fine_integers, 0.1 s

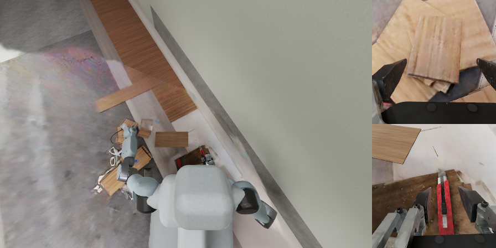R 291 -115 85, 68 23 -70, 32 -95 1, 41. L 508 598 55, 34 37 -86, 74 -67 -1, 96. Camera 67 48 1481, 34 0 -94, 1 -100 0
29081,-11536,8502,-27485,-4584,-11648,4053,50834,59760,5476,-26019,-11447,-6977,9599

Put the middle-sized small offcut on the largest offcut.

29076,-11547,8478,-27471,-4571,-11648,4098,50143,53440,5944,-24526,-14005,-6831,8770
